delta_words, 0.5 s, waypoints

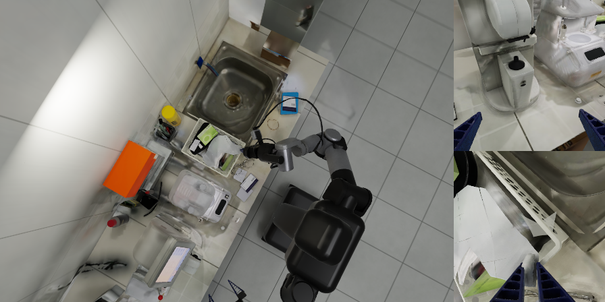R 77 1443 170, -60 76 25, 80 54 26, 15. L -34 1338 -465, -56 27 78, 81 -1 58, 103. Camera 1538, 0 99 11, 100 0 0

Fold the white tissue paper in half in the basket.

R right 0 tipaway 0 close 14
